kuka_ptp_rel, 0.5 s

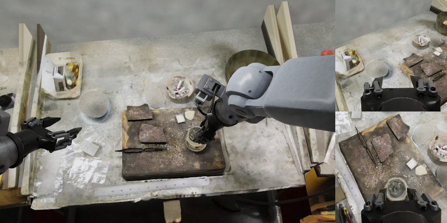R joints -119 -69 59 97 106 -24 -18, 501 -74 93, 15 29 -95, 89 -46 1, 46. L joints 111 2 -71 -124 -94 36 -13, 487 252 202, 63 -33 -71, -46 -89 0, 64. Camera 147 -10 864, 48 2 -87, -2 -100 -4

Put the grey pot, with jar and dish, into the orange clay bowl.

R: PTP_REL {A1 0.05, A2 -0.01, A3 -0.04, A4 0.09, A5 0.13, A6 0.03, A7 -0.04}
R: GRIP(80.3)
L: GRIP(63.7)
